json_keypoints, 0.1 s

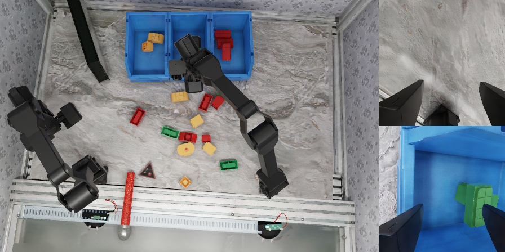R 408 3 104, 43 21 -88, 88 12 46, 54. L 128 409 152, 3 1 -100, 63 -78 1, 52. Camera -53 -26 1223, 20 1 -98, 6 -100 0
{"right": {"points": [357.1, -22.0, 209.3, 375.6, -1.2, 86.9, 440.7, 7.7, 120.5]}, "left": {"points": [124.4, 407.3, 271.9, 150.8, 380.4, 152.4, 105.2, 436.6, 151.5]}}

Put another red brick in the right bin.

{"right": {"points": [303.8, 7.2, 212.1, 304.4, 32.0, 84.8, 393.3, 44.1, 125.7]}, "left": {"points": [124.4, 407.4, 271.9, 150.7, 380.7, 152.4, 105.3, 436.4, 151.5]}}
